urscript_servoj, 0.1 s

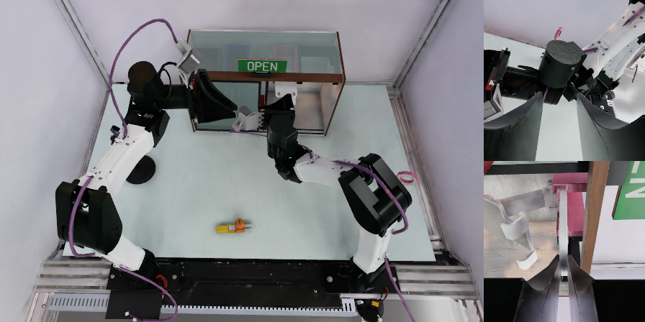R joints 38 105 60 45 38 -89, 465 -102 246, 100 1 0, 0 -2 100, 6. L joints -15 90 75 27 76 -33, 316 51 375, -1 -100 5, -93 3 36, 33. Camera -169 6 955, 51 2 -86, 2 -100 -2
servoj([0.6669, 1.8403, 1.0444, 0.7902, 0.6612, -1.5456]) # right
rq_move(236) # right
servoj([-0.2543, 1.5692, 1.3133, 0.4625, 1.3311, -0.5745]) # left
rq_move(158) # left

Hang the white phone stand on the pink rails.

servoj([0.6492, 1.8623, 1.0698, 0.7813, 0.6441, -1.5494]) # right
rq_move(255) # right
rq_move(155) # left
